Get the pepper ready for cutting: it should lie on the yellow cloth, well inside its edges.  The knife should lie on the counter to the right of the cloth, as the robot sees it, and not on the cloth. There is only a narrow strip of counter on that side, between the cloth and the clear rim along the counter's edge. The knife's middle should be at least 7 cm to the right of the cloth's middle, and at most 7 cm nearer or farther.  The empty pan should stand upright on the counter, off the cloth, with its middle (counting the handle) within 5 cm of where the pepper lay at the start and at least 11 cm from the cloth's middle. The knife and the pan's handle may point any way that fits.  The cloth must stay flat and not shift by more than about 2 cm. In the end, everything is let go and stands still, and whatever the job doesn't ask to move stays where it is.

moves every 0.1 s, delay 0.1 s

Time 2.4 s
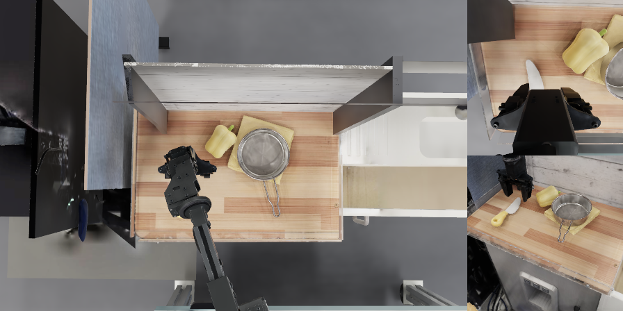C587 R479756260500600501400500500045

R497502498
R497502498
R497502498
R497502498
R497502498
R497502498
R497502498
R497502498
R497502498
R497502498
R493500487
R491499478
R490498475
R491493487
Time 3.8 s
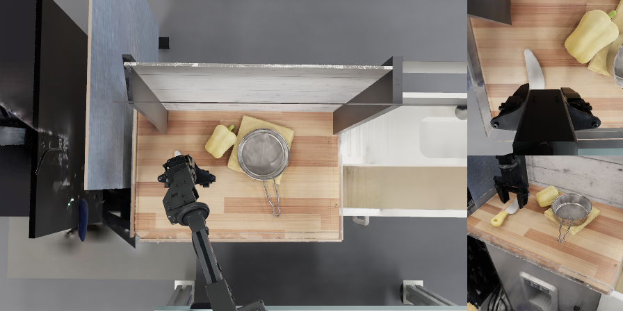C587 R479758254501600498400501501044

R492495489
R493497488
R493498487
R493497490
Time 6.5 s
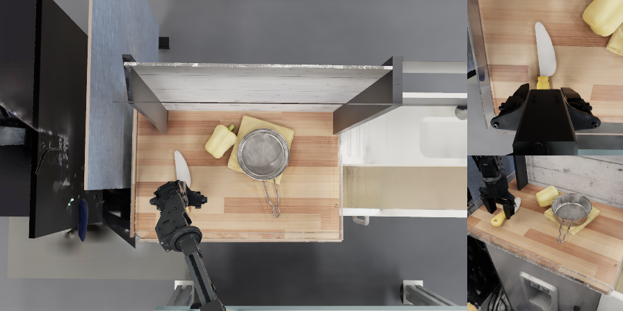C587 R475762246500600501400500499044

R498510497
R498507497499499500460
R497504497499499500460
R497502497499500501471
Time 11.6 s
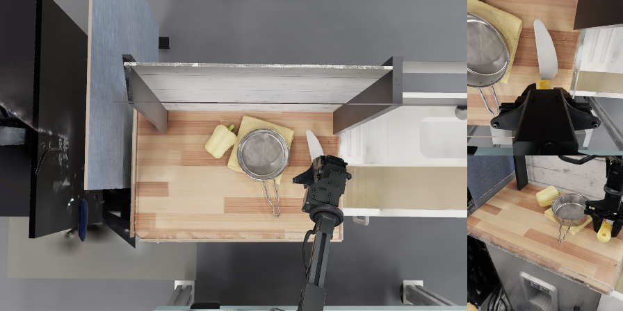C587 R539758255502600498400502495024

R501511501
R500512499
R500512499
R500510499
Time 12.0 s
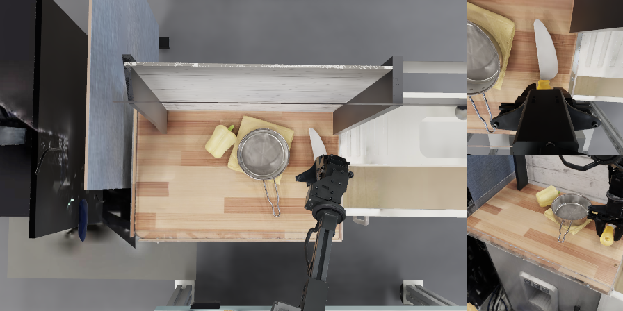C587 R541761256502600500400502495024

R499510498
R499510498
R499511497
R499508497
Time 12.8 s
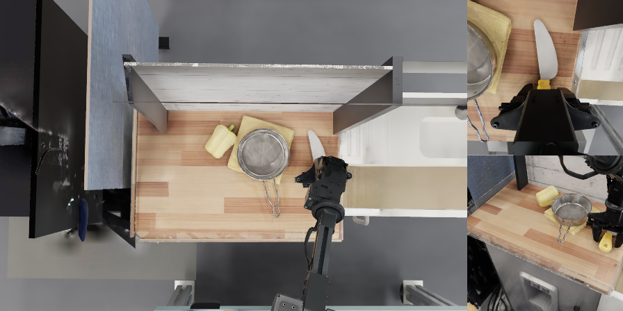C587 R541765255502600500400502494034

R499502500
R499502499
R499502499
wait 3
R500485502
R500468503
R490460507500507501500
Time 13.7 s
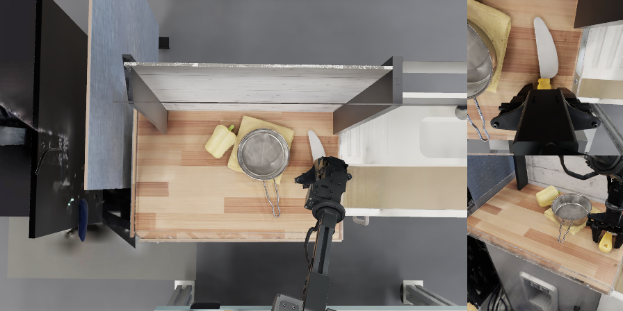C587 R540765254501600497400501495034

R481454514504514499500
R470468516503515499517
R462480516502513499517
R465489514501509500510
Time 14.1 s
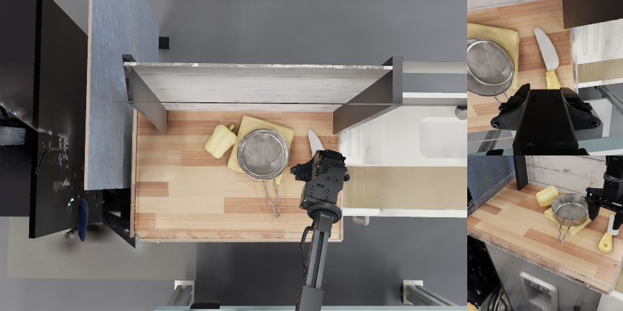C587 R535753257501600498402501519046

R464492514501509500500
R463494515501512499500
R465496513501509500500
R463499512500509500500
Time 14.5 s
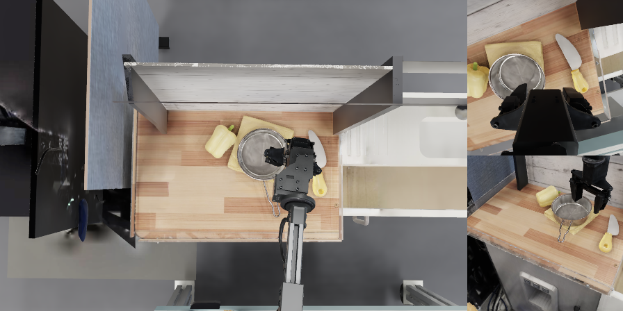C587 R523749263501600500407501537051

R465501511499511500500
R467501511500508500500
R476500507500504500500
R480499506500503500500
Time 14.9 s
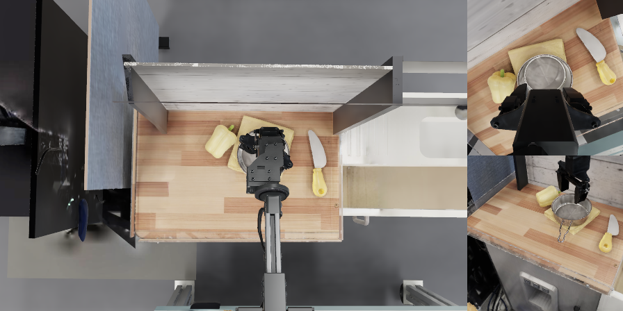C587 R512750267501600500414501551051

R482499506500505499500
R483499505500504499500
R484499503499502500500
R486499503499502500500
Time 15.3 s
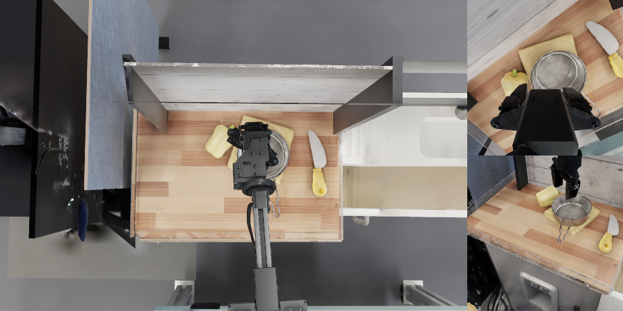C587 R507750269501600500418500558051

R488499504500502500500
R489499503500502500500
R489499503500502500500
R489498503500502499500
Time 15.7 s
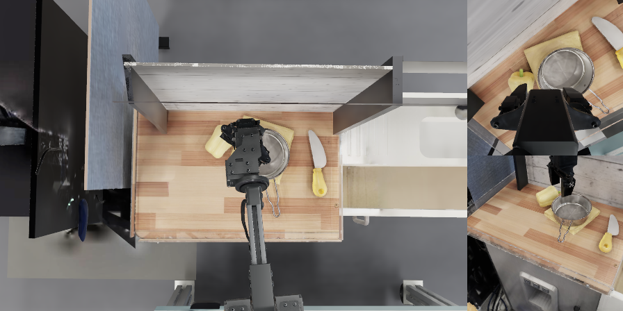C587 R504750270500600500421500561051

R491499502
R493499500
R496499500
R497498500
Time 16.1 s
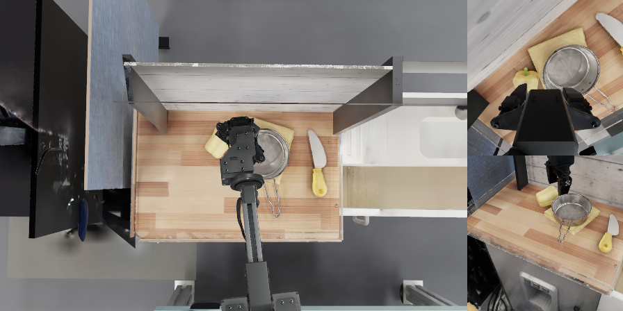C587 R502750271500600500422500563051

R496498500
R496498500
R496498500
R497498500
R498499500
R499500500
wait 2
R491495501
R483491501
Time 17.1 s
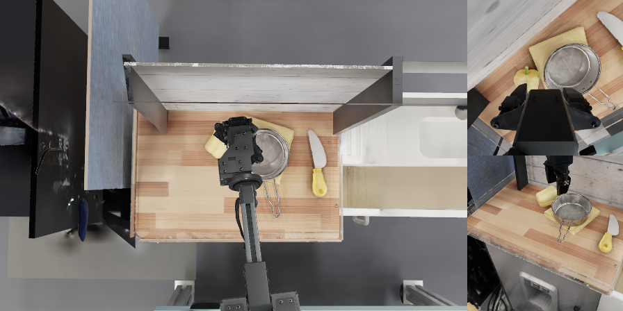C587 R502750271500600500422500563051

R476496501
R472503501
R478514499
R486522497
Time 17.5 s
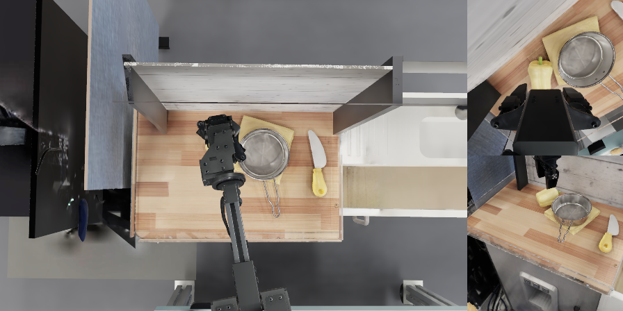C587 R493749271500600500423500563051

R494527498
R499531498
R502526498
R503521497
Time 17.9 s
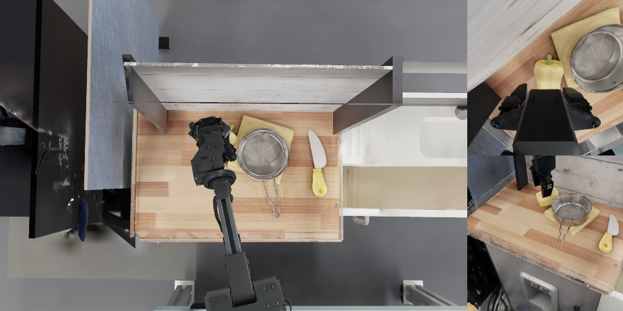C587 R490757272500600501422500562051

R502513498
R502511498
R502507498499500500460
R502504499499500500460
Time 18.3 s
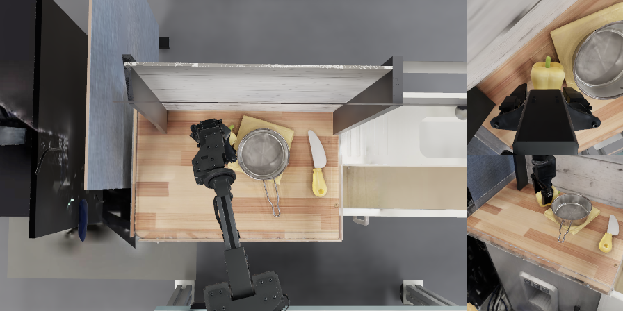C587 R491761271501600501422500562046

R502503499500500500461
R502503499500500500463
R502503499500500500463
R502503499500500500463
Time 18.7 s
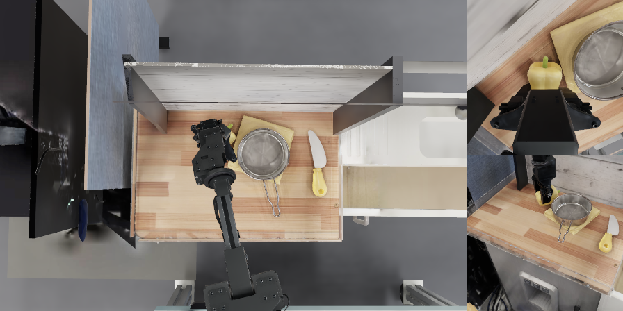C587 R491762271501600501422500562038

R501493500
R501484503
R501476503
R502473502
R502480502
R501488503
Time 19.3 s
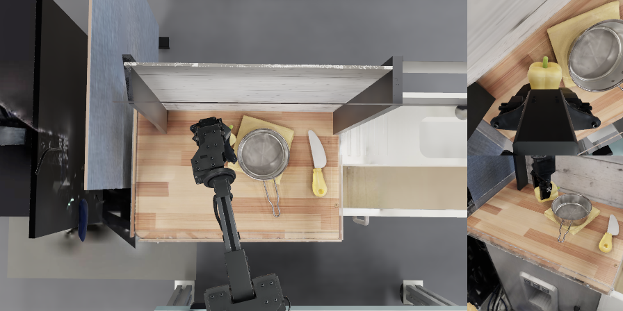C587 R491757270501600497422503562038

R502496502
R502496501
R502496501
R502496502
R502496501
R502496501
R502496502
R502496502
R502496501
R502496501
R502496502
R502488501
R502479501
R502478487501505501490
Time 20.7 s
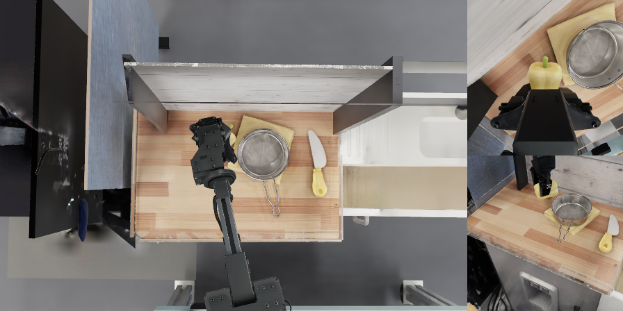C587 R491754270501600497422503562038

R501482474502509501490
R501487475502507500490
R501495474502507500490
R501500468502509501490
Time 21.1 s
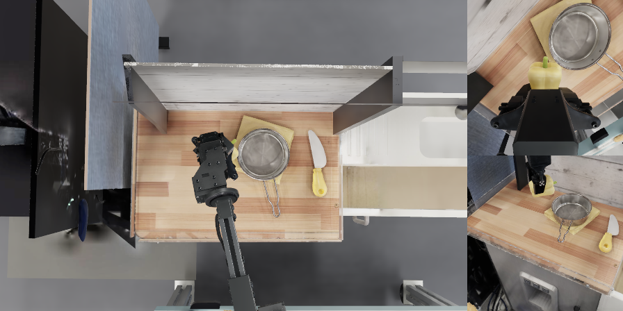C587 R491749263501600498429502570038

R503501469501508500490
R502506473502508500490
R502512477502508501490
R502514477501507500490
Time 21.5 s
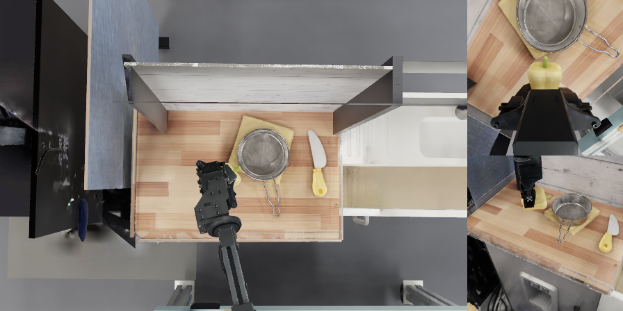C587 R492752251501600498438502579038

R502510483501506500490
R500509491501503501490
R500510496501502501490
R500511497
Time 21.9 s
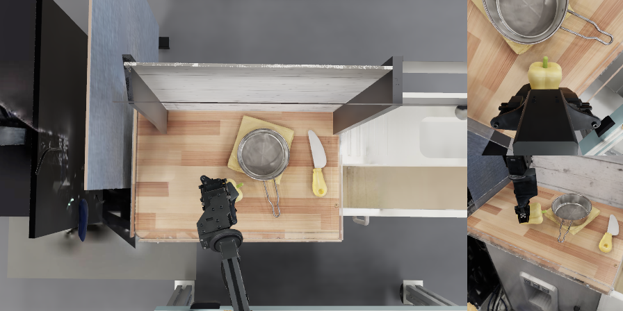C587 R493757246501600499444501583038

R500511497500502500490
R500510498
R500510497500502500490
R500509497
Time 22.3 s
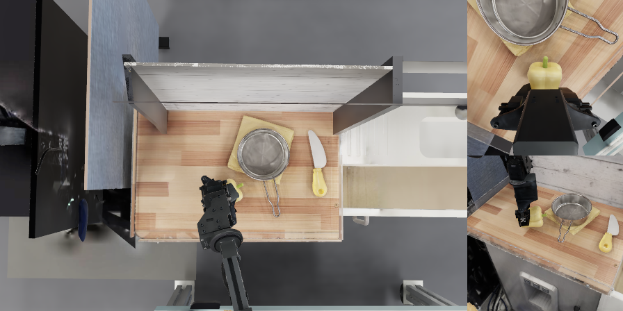C587 R493759246500600501446500584038

R500509496
R500508497499501500490
R500505497499501500515
R500503498500501500515
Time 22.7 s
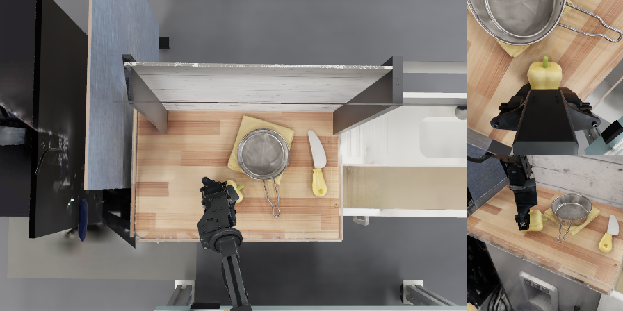C587 R493762245500600500447500585038

R500502499500500500513
R500502499
R500502498
R500502498
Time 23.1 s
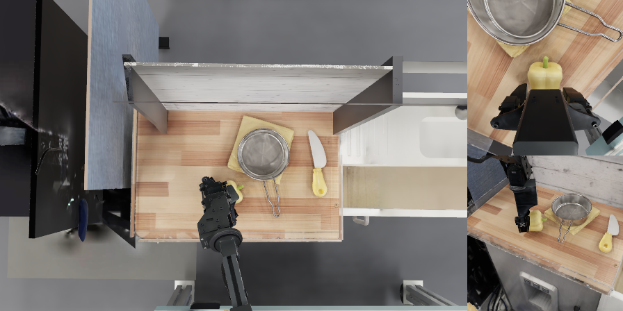C587 R492762246500600501447500585051

R500502498
R500502498
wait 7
R500487503
R499474504
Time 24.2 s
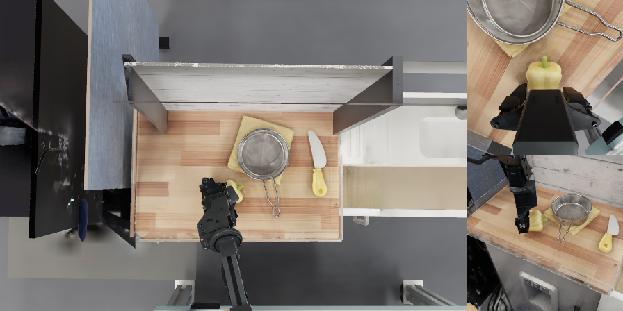C587 R493762245500600500447500585051

R502466509500497500500
R505462516502492500500
R509471521501488499477
R510480524500485498477
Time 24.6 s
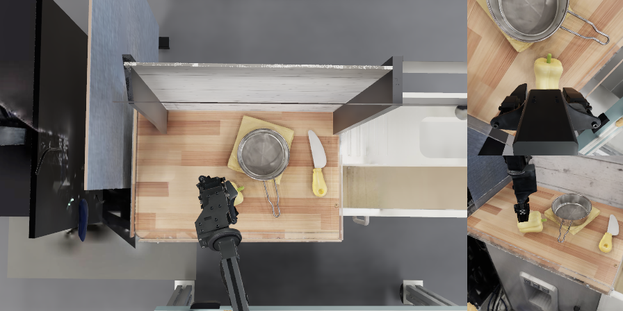C587 R492753247502600496439504579047

R513488527500485497486
R514495526499486497500
R515499526497486497500
R515500526497486497500
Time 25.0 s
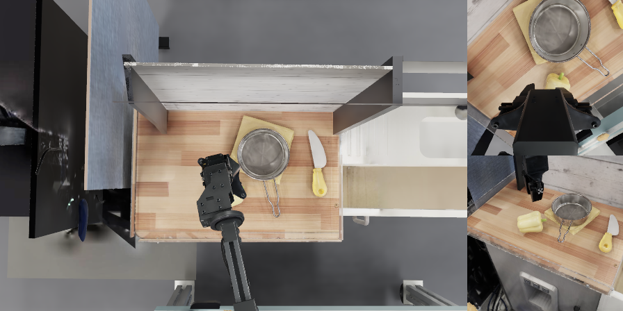C587 R496748256506600497422506562029

R514501525498487497500
R513502521498489497500
R512501517498491498500
R508501510499496499500
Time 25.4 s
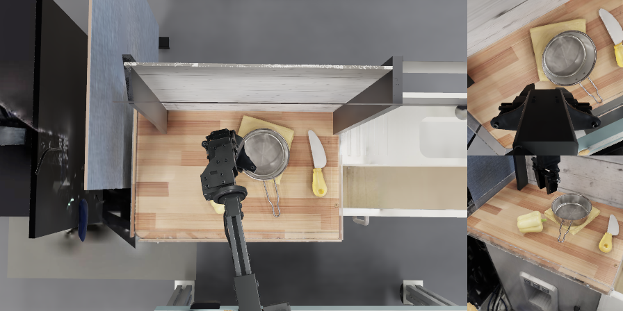C587 R499748265510599496411511545029

R507503507499497499500
R507504507499496499500
R507504508500496499500
R507504507499496499500
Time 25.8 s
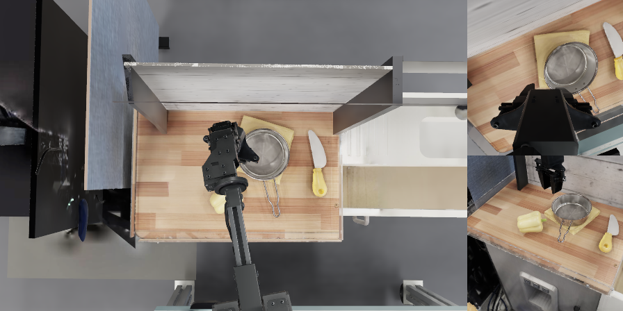C587 R500750267511599496408512538029

R507503507499496499500
R507503507499496499500
R507503505499497499500
R506501504
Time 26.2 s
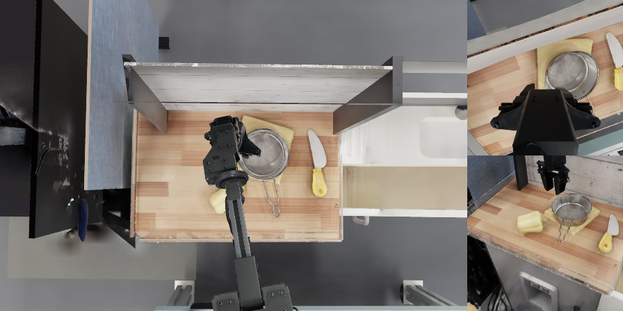C587 R501752270513599495406513532029

R505499502
R505497503
R505498502
R505497502
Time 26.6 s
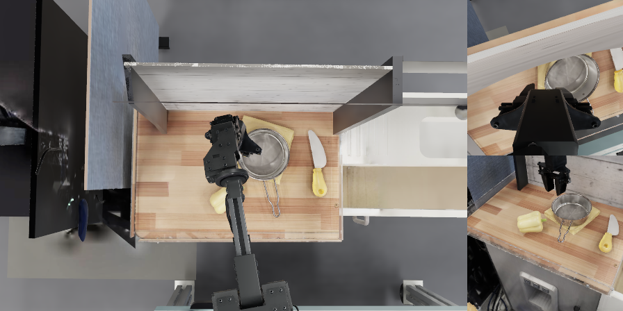C587 R501753270513599495406514531029

R505498501
R505498501
R505498502
R505498502
R505498501
R505498501
R505497502
R505497502
R502510499500498499500
R499522497500496499500
R499523498
R501520497
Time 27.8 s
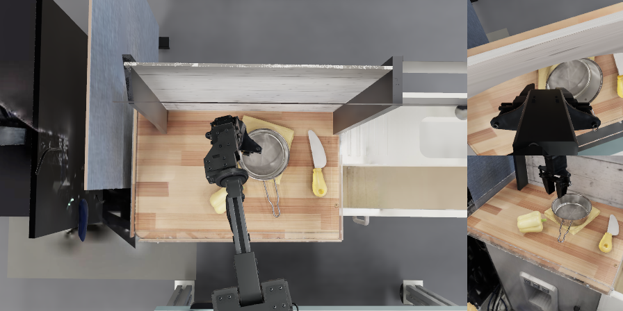C587 R502755271513599497405513529029

R502513499
R501509500
R502505500500500500472
R502502500500500500472
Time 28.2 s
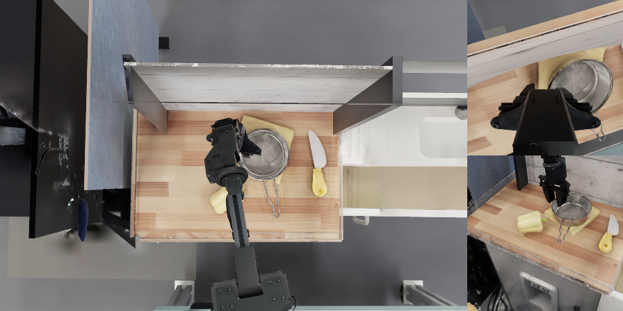C587 R502762270513599496405514528022

R501500500500500500485
hold
hold
hold
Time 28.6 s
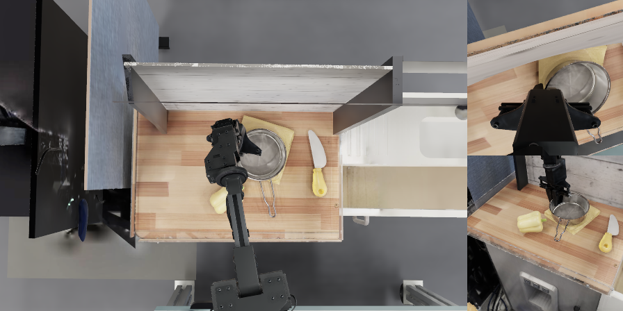C587 R502762270513599496405514528005

R501491502
R500482504
R500475503
R499471504
R499476504
R499485504
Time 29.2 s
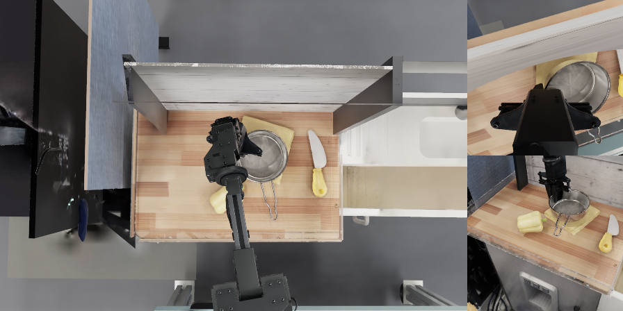C587 R502757269514599493405516528005

R499492502
R500494501
R500493502
R500493502
R500493502
R500494501
R500494501
R500493502
R499493502
R500494501
R500493502
R496493499501492500497
R493492496501483500497
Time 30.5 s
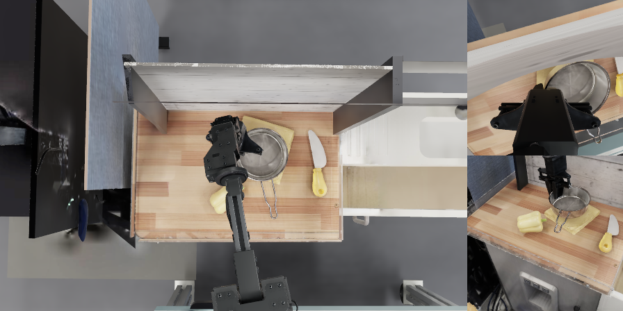C587 R502756270514599494405515526005

R491492495502480501497
R488492495502479501497
R487493495502479500497
R487493496502480500497
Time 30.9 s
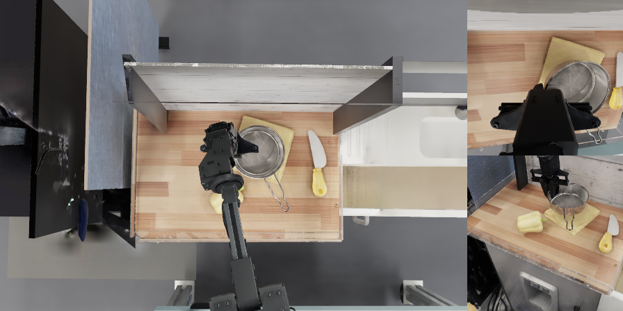C587 R499755268514599497401514499005

R488494495502480500497
R488494495502479500497
R488494495502479500497
R488494495502479500497
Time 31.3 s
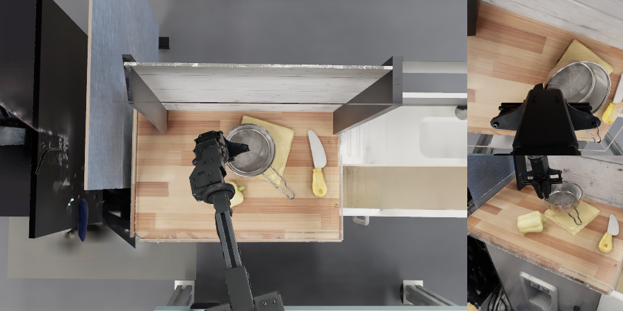C587 R496755266514599502405514471005

R488494495502479500497
R488494496502480501497
R487495496502480501497
R487495495501480501497
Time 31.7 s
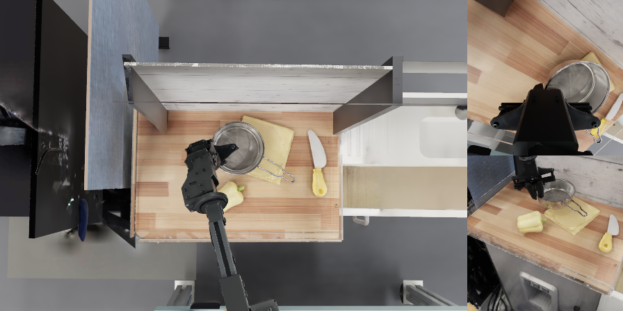C587 R492755264513599506418514444005

R486496494501479501497
R486495495502480501497
R487496494502480501497
R486496495502479501497
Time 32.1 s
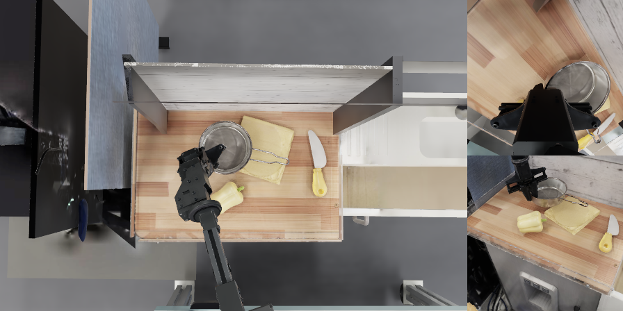C587 R488755262511599509438514423005

R487496495501480501497
R487497495501480501497
R486498494501480502497
R485498493501481502497
